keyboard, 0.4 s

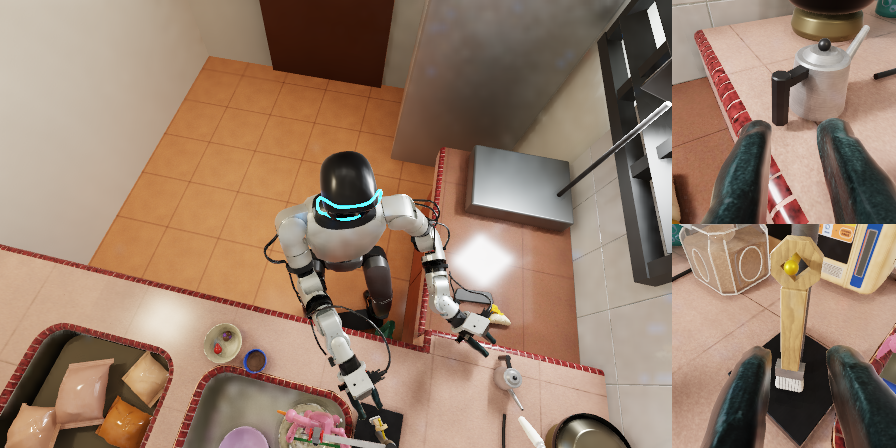R 80 888 -59, 43 34 -83, -89 0 -46, 28. L 422 977 87, 74 25 -62, -65 1 -76, 25. Camera 1127, 0 90 43, 100 0 0

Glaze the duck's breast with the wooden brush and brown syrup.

L> a8 r8 w6
